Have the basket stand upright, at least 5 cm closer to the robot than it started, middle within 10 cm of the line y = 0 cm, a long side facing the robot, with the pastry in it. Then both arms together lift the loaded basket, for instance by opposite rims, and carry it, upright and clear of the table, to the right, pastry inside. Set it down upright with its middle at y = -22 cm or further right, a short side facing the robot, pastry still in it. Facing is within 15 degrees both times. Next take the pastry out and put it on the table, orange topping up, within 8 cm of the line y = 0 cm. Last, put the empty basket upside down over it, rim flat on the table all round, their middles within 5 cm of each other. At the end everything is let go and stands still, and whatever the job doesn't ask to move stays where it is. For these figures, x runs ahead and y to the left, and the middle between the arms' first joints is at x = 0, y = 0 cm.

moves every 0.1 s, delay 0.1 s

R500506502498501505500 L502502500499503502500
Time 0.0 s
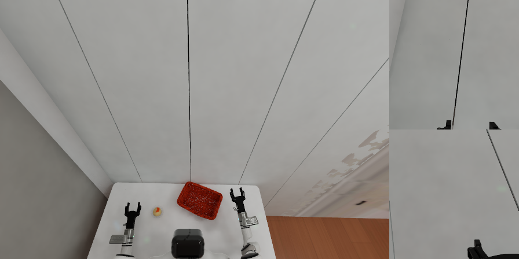C547 R570779376485472595595522522062e568755281 L402791356496488599600491503062e418755268

R500512504496503510500 L503505500497505503500
R499519506494505514500 L503508500495507505500
R498522506493505516500 L504510500494509506500
R496522506493505517500 L505509499494510507500
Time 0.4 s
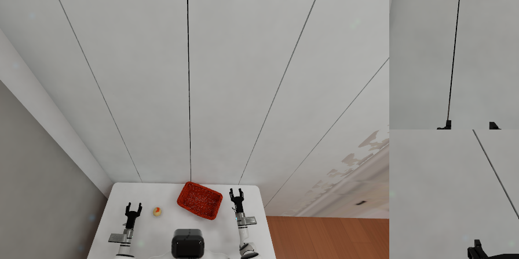C547 R570786378494478597590540514062e566755282 L404794356506494600600496493062e416755268

R496520507493506517500 L505507500494510508500
R493517506493506518500 L507506500494510508500
R494511507494506517500 L508504500494509507500e520504519
R495506506495507516500 L514505501494510507500e514502514
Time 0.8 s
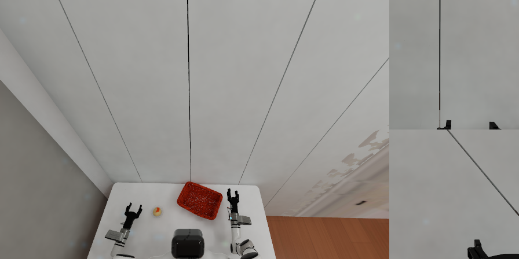C547 R567794380507488599578563502062e568753287 L405796355519504598598506480062e416754271

R492505505494507517500 L513507501494510507500
R491501504494506517500 L509506500494509507500
R492497504494506516500 L509506500493510507500
R492493502494507516500 L510506500493510507500
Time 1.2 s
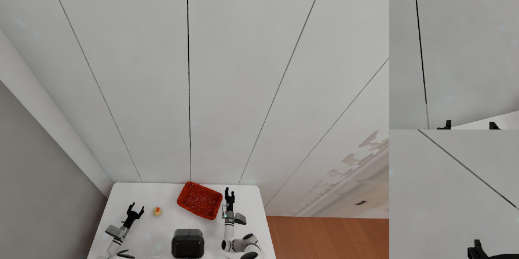C547 R562795381519503598558580487062e572748293 L410800355533518593592513464062e419754276

R490491501494507516500 L509506500493509507500
R488491498492507516500 L509506499493509506500
R485491495491507515500 L511506499493510506500
R484489491490507514500 L509506499493510507500
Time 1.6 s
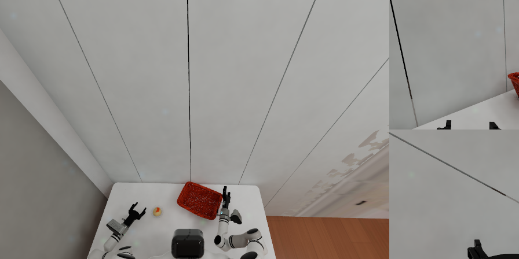C547 R556793380525518595539588473062e575745297 L413802354542529586586516452062e419754279

R483488488489507514500 L507505499493509507500
R486485484488507513500 L508505499493509507500
R487483480487506513500 L508505499493509507500
R488487479487506513500 L509505499492509506500
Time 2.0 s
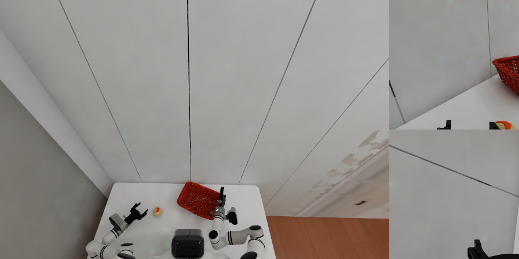C547 R549787373528539588519587455062e576742299 L416804354549542576578519440062e420753282

R488492479487506512500 L508505499492509506500
R482501482486506512500 L508504499493509507500
R476508486485505512500 L507504499493509507500
R473512487485504512500 L508505499492509506500e501494515
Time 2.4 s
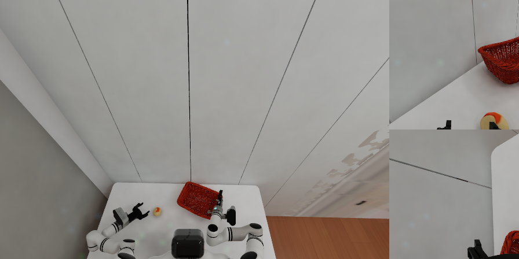C547 R543787366527560575501578437062e573742301 L419806353553555564568518429062e420751287

R473512486485504511500 L508505499492509506500
R473512485485504511500 L508504499493509507500
R472512486485504511500 L508504499493509507500
R472513486485504511500 L508505498492509506500
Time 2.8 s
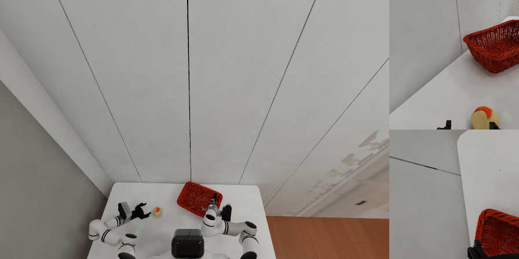C547 R533792360520578559485562423062e565743304 L423809352555566551557515419062e421749292

R472512485485504511500 L507504499492510506500
R472512484484504511500 L507504499493509507500
R472512485484504510500e490490513 L507504499493509507500e499497505
R471513485485503510500e493487515 L509505498492509506500e497497503
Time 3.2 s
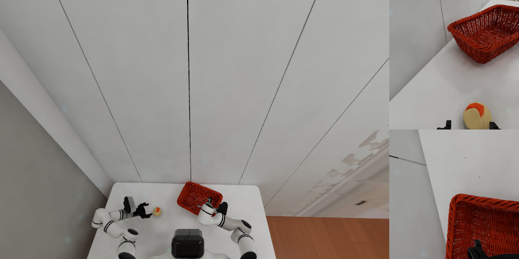C547 R521799353509593536471537412062e559742306 L427811351554578533542509410062e421746296

R474510488486502510500 L506503499494508506500
R484506493491502506500 L502501501497505504500
R485505493493502505500 L503502500496504503500
R483506492492502506500e499492507 L503503499495504504500
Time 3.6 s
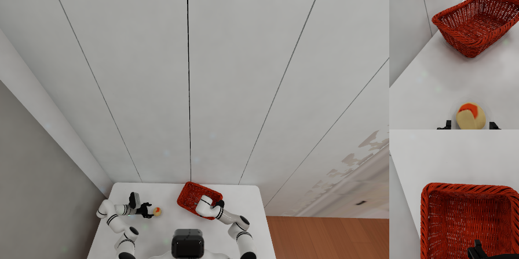C547 R515801349502597524466523409062e557739309 L428812351552582524536505407062e420745297

R484506493492502506500e501491508 L503502500496505504500e494498501
R490504496494501504500 L502502500497504503500e492499498
R494502497497500502500
R495501498497501502500 L500500500499501501500
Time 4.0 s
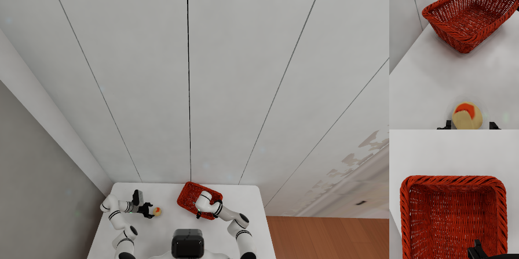C547 R510803347497599515463513408062e556737311 L429813351550585518530502405062e419744298

R493502497497501503500 L501500500
R492502497497501503500e503493505 L501501500499502501500
R493503497497500502500e503492506 L501501499
R496502499497500501500 L501500500499502501500
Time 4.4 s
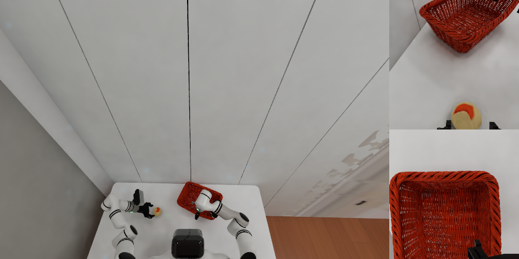C547 R507804345493599510462506408062e556736312 L430813350549586515528501404062e419744299

R496503498497500502500 L501501500498502502500
R496501498 Le495499499
R497500499 Le494500497
Re502497503
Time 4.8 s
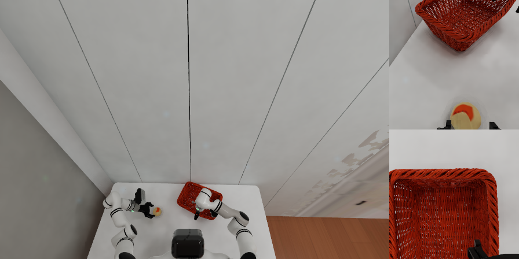C547 R506805345492599508462504408062e557735313 L430814351548587513526500404062e418743299

Re502496503
hold
hold
hold
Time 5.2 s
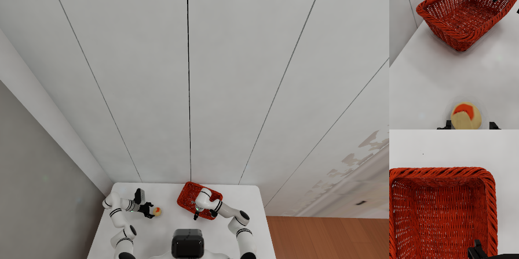C547 R506805345491599508461504408062e557735313 L430814351548587513527500404062e418743299

hold
R501507501500500500488 L504507501
R500513502500500500488 L508514502
R499516500499501500492 L511518502
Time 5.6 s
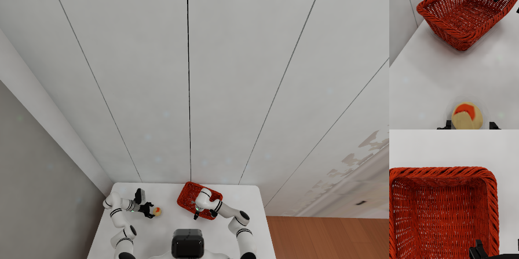C547 R506807346492599508461504408052e557735313 L431816351548587514527500404062e418743299

R497514499 L510516501
R498512499 L508513501
R498509500e502497502 L507510501
R498507499500499500478e503495504 L505508501
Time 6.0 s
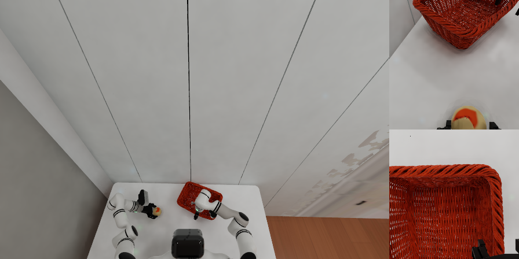C547 R505812345492599507461503408047e557736312 L434822352548587514527500404062e420744299

R499504501501499500478 L505506501
R500504501500500500486 L504506500
R500505501 L505506500
R499505500 L504507500
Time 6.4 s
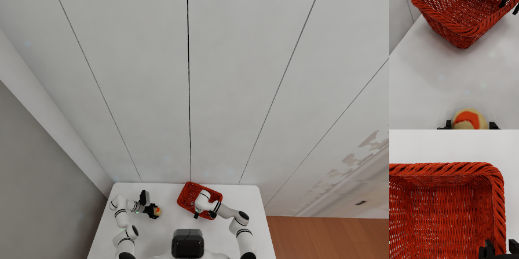C547 R506814346492599507461503408030e557735313 L436824352548587514527500404062e420744299

R498505499 L505506501
R499504499500500500471 L503504501500500500460
R499502498500500500471e502497502 L501501500500500500460
R499501499500500500482e502496503 L501501499500500500460
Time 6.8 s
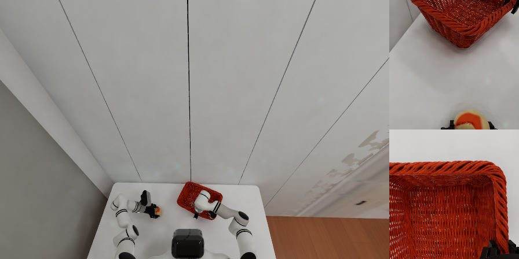C547 R505815346492599508461504408016e557735313 L437825353548587514527500404050e420744299

R499500499500500500486 L501500499500500500460
R499500499500500500486 L501501499500501500460
R499500499500499500486 L501501499499501500460
hold
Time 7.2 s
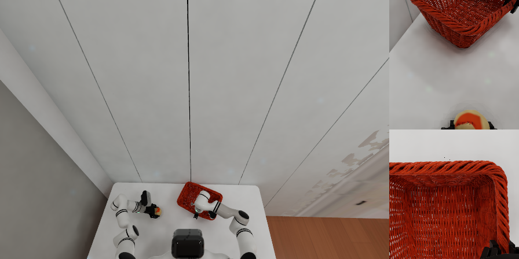C547 R505815346492599508461504408016e557735313 L437825353548587513527500404050e420744299

hold
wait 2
R500496496 L499490500
R501493494499499501490 L500481500
R504491493500497500490 L502472500
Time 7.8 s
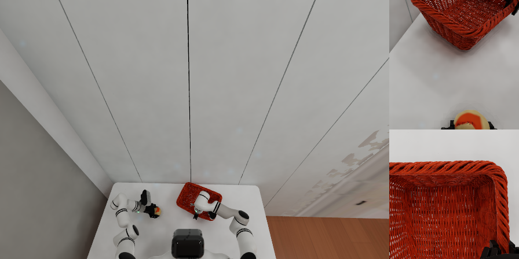C547 R504814344491599507463503407016e558735313 L436821353547587513527500404050e421744299

R505489492501497499490 L504467498
R504490491501497500490 L503466499
R506495487500496500490 L507466498
R507498483500495499490 L511465497
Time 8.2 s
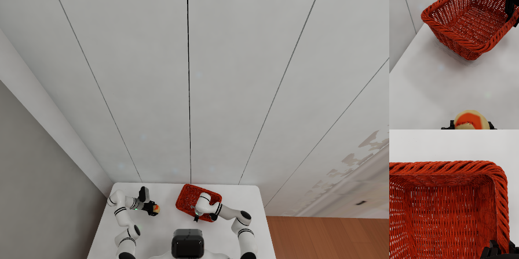C547 R505811339491599507468503405016e561735313 L436808352547587513527500404050e422744299

R507499480500494499490 L514464496e501500500
R505499489501496500490e509499499 L510477498e497500499
R506500488501496500490e510499498 L515483494501502499490
R506499484501494500490 L523482490500502499490
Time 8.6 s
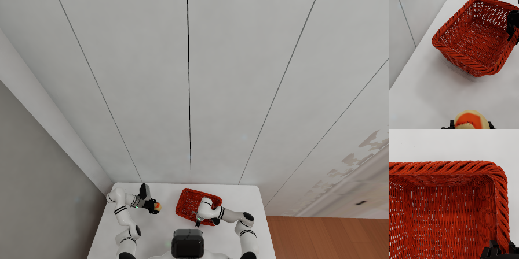C547 R507810332490599506475503403016e564736311 L440798351547587513527500404050e424745299

R507500478500493499490 L533480487500504499490
R506500488500496499490 L522488492e503505495
R506500488500496500490 L524495491e503507490
R506499484501494500490 L527497489501501499490
